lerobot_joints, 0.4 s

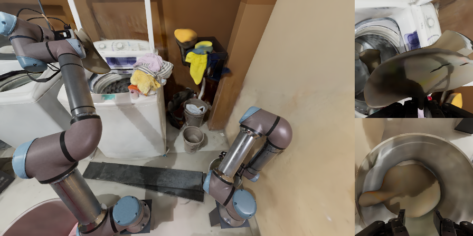R joints 48 -42 141 -189 -90 -55, 354 -413 252, 1 0 -100, -25 97 0, 49. L joints 112 -65 35 -106 -126 124, 698 537 1123, 75 -34 -57, 50 -28 82, 10. Camera -122 58 1420, 68 -4 -73, -5 -100 1
{"right_j1.pos": 48.2, "right_j2.pos": -41.5, "right_j3.pos": 140.9, "right_j4.pos": -189.2, "right_j5.pos": -89.9, "right_j6.pos": -55.5, "right_grip.pos": 56, "left_j1.pos": 112.1, "left_j2.pos": -64.8, "left_j3.pos": 35.3, "left_j4.pos": -106.1, "left_j5.pos": -126.3, "left_j6.pos": 124.0, "left_grip.pos": 11}

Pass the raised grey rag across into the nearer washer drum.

{"right_j1.pos": 48.2, "right_j2.pos": -39.9, "right_j3.pos": 140.2, "right_j4.pos": -189.7, "right_j5.pos": -90.4, "right_j6.pos": -55.4, "right_grip.pos": 57, "left_j1.pos": 108.0, "left_j2.pos": -51.0, "left_j3.pos": 26.9, "left_j4.pos": -108.2, "left_j5.pos": -121.4, "left_j6.pos": 120.2, "left_grip.pos": 0}
